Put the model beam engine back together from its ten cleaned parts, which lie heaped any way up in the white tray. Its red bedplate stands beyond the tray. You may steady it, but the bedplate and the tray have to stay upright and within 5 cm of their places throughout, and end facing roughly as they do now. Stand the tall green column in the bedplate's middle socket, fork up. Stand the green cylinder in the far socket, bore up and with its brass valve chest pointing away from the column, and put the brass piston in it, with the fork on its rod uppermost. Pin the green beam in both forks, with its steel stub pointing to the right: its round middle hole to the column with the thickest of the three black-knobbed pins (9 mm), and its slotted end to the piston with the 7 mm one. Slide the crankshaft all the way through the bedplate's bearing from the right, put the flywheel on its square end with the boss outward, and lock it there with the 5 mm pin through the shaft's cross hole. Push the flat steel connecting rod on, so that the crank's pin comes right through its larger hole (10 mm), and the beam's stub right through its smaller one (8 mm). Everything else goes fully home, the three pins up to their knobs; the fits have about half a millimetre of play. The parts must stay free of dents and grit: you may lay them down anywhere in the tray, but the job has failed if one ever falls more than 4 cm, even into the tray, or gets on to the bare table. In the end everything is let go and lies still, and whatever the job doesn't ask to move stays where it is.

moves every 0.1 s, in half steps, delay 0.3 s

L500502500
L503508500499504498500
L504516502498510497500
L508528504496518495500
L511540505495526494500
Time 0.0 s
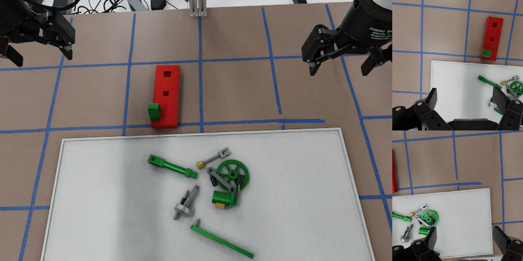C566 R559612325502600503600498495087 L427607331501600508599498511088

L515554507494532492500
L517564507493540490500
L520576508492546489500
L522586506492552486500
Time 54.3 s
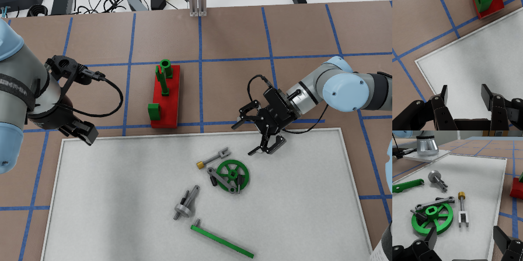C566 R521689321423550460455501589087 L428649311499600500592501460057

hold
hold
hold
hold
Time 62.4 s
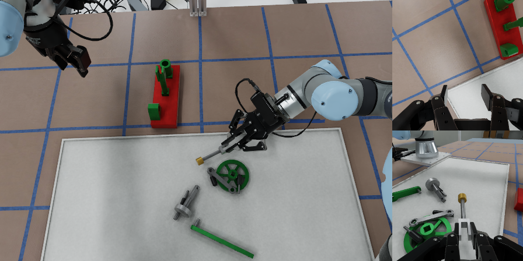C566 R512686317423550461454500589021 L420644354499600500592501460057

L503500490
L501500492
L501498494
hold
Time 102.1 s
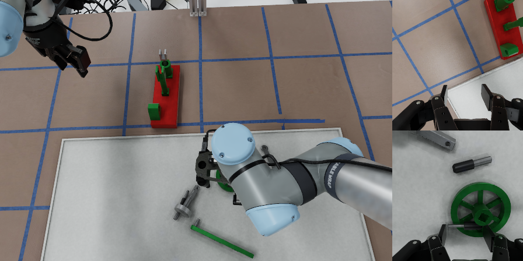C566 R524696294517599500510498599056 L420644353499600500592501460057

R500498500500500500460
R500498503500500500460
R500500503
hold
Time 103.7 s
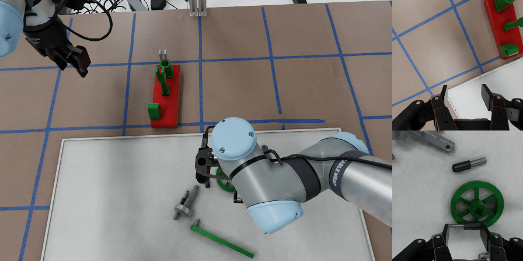C566 R524691294517599500510498599052 L420644353499600500592501460057

R499498498
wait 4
R500500497500492500490
R501500494500486500490
R502500489500472500490
R502500482500458500490
R502500479500448500490
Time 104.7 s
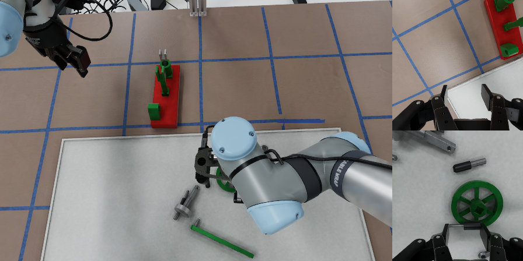C566 R524690294517599501508498600052 L420644353499600500592501460057

R501500474499440498490
R501500474499436498490
R500500473499434498490
R500500473499434498490
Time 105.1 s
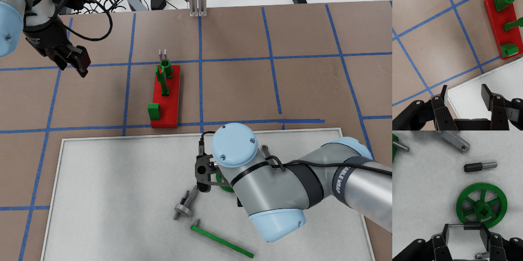C566 R524690292516599503491498600052 L420644353499600500592501460057

R500502473500434500490
R499504471500434500490
R496508471500436500490
R495510472499434498490
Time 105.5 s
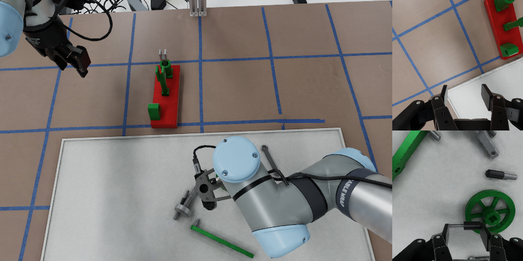C566 R523690289515599507465499593052 L420644353499600500592501460057

R493512470499436498490
R494510477499450498490
R495512479500452500490
R495512479500456500490
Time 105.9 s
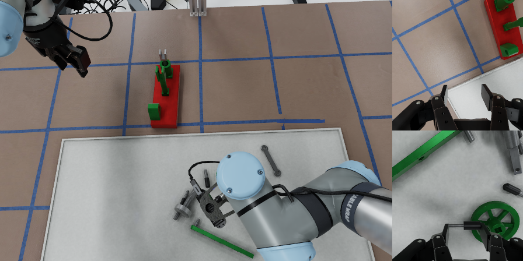C566 R523691285513599511438499578052 L420644353499600500592501460057

R494510482500460500490
R494510482500460500490
R494510482499462498490
R496510484499462498490
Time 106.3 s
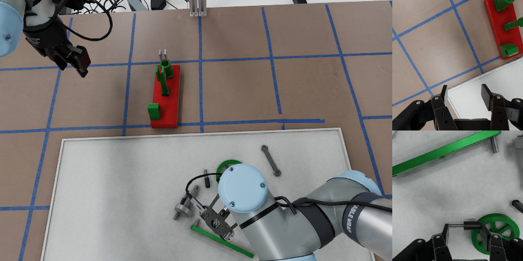C566 R522692283510599514424499565052 L420644353499600500592501460057

R497510485499468498490
R496510488500474500490
R499512491500482500490
R500512493500486500490
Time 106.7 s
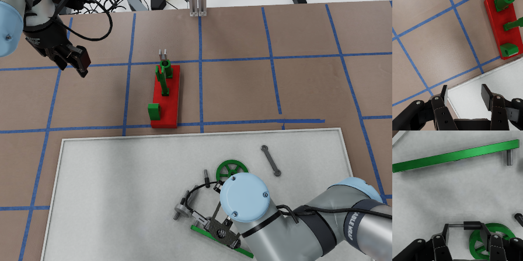C566 R521693281509599515416500554052 L420644353499600500592501460057

R500514493498488501490
R500514493498490501490
R501514494498492501490
R499512496500494500490
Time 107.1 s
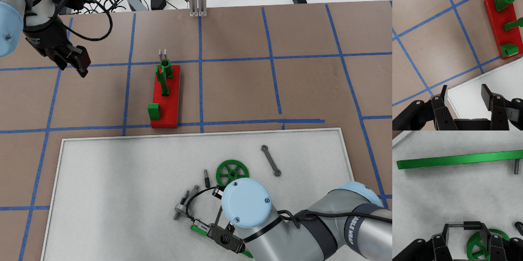C566 R521694280508598515412499548052 L420644353499600500592501460057

R500510497
R500510497
R500510497
R503510498
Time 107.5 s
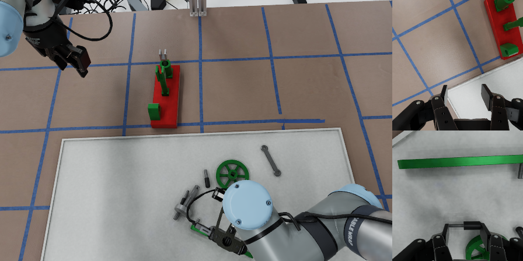C566 R521695280507599515411499545052 L420644353499600500592501460057

R503510498
R503510498
R502510499
R502510499
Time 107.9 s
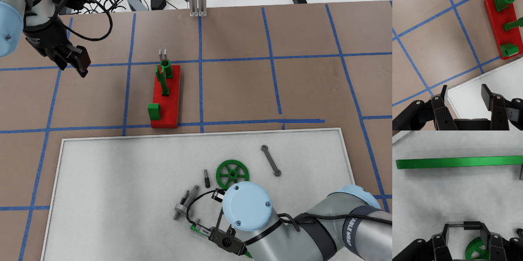C566 R521696280507599516410499544052 L420644353499600500592501460057

R502512499499498498490
R502510499
R503508498
R502506499
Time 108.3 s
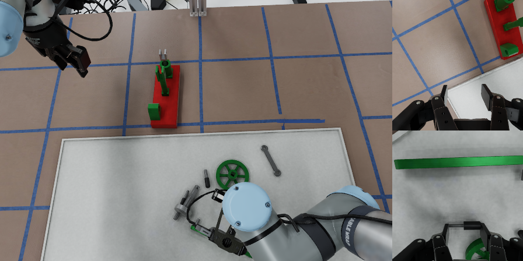C566 R521696280507599516410499544052 L420644353499600500592501460057

R502504499
R502504499
hold
hold
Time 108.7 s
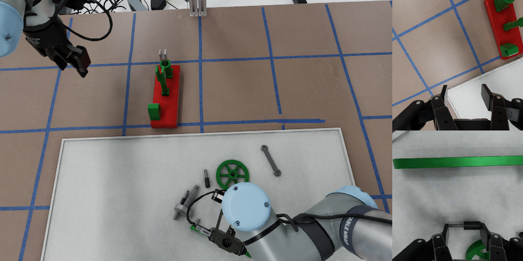C566 R521698279507599515410500544052 L420644353499600500592501460057

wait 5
R500498500500500500514
R500498500500500500512
R500498500500500500512
R500500500500500500512
R500500500500500500512
